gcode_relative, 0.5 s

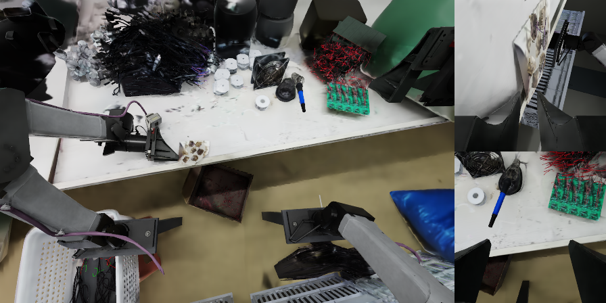R 270 -357 307, 85 -2 -53, -2 -100 0, 87. L 237 153 16, 0 -94 -33, 0 -33 94, 18. Camera 56 -4 551, 33 -4 -94, -6 -100 2

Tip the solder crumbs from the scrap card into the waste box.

T2 G91 G1 X-0.6 Y-5.8 Z-0.1 A-0.3 B0.3 C0.2 S12.7
